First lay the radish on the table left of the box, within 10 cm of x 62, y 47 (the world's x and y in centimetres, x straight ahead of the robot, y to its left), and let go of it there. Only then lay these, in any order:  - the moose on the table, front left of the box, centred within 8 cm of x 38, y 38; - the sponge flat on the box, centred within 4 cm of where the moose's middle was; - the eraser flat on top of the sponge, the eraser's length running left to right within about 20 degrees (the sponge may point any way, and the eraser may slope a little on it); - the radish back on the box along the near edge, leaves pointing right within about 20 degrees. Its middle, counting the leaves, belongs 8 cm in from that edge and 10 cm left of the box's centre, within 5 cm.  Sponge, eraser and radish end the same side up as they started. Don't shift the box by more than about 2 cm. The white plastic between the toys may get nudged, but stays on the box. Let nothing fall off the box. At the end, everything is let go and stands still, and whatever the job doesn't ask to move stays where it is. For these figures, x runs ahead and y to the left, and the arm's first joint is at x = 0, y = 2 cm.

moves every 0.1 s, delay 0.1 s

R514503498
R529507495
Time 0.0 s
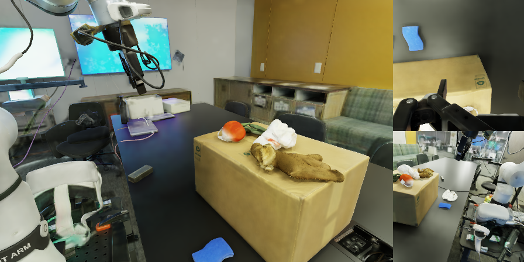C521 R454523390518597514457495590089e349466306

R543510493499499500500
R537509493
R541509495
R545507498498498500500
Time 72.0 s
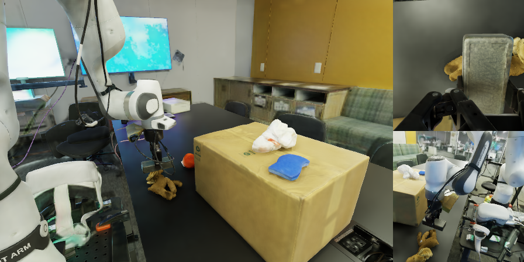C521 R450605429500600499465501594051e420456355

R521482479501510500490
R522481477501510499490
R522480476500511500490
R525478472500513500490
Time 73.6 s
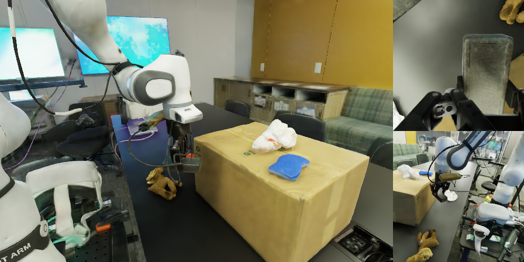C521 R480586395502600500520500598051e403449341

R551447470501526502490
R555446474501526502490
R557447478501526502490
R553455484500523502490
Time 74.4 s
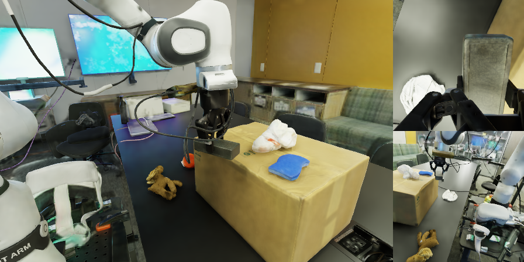C521 R506561377503600501561497579051e401448337

R544486498499514504490
R551485496500515503490
R544488498500512503490
R546491498500513503490
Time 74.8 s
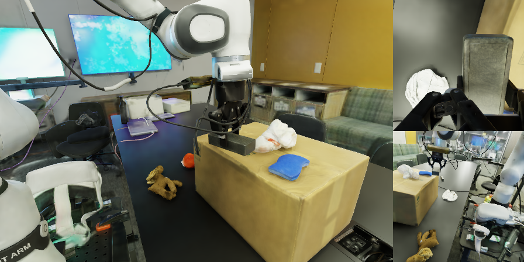C521 R517556373503600501573497568051e409449336

R549494498499514504490
R554494498499515504490
R547496499499512504490
R549501499500512503490
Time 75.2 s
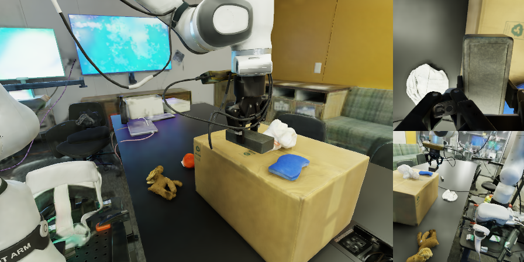C521 R528553371503600501582497557051e417451336

R550505499500513503490
R554508498499514503490
R546508499499511503490
R544514500499508504490
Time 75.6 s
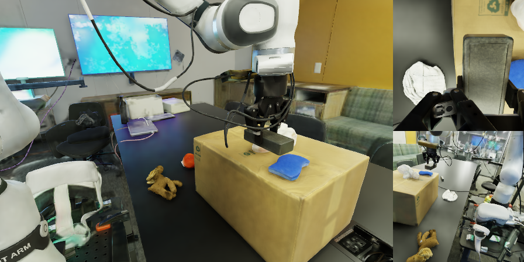C521 R540554369503600501589497546051e427454336

R541519501499506504490
R538520502499505503490
R535520502499504503490
R530518503499503503490
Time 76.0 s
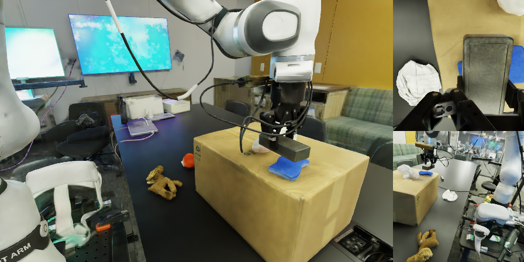C521 R549558367502600501591498541051e436458336

R524513503499502502490
R518512504
R513512505
R510512505
